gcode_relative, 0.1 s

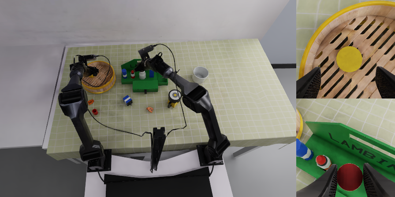R 497 53 145, 56 31 -77, 48 -88 -1, 31. L 502 383 83, 50 5 -86, 9 -100 -1, 66. Camera -196 48 991, 48 -2 -88, -5 -100 0

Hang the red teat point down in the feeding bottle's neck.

T1 G91 G1 X-0.1 Y0.5 Z-1.5 A0.0 B0.0 C0.0 S0.0
T2 G91 G1 X1.1 Y-0.2 Z-2.0 A0.0 B0.0 C0.0 S68.0
